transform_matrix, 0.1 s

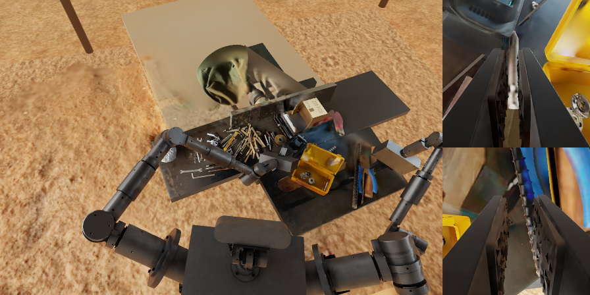R 485 -556 142, 11 24 -96, -39 -88 -27, 12. L 533 -197 83, 60 -51 -62, -39 -86 33, 5. Camera -171 41 1240, 53 6 -85, 11 -99 0
right matrix: 0.915 -0.389 0.111 0.485 -0.404 -0.882 0.241 -0.556 0.004 -0.265 -0.964 0.142; gripper: 0.012
left matrix: 0.699 -0.386 0.602 0.533 -0.038 -0.861 -0.508 -0.197 0.715 0.332 -0.616 0.083; gripper: 0.005

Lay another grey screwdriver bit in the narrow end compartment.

right matrix: 0.914 -0.389 0.114 0.486 -0.406 -0.883 0.236 -0.558 0.009 -0.262 -0.965 0.144
left matrix: 0.742 -0.386 0.549 0.474 -0.011 -0.825 -0.566 -0.281 0.671 0.414 -0.616 0.091; gripper: 0.000
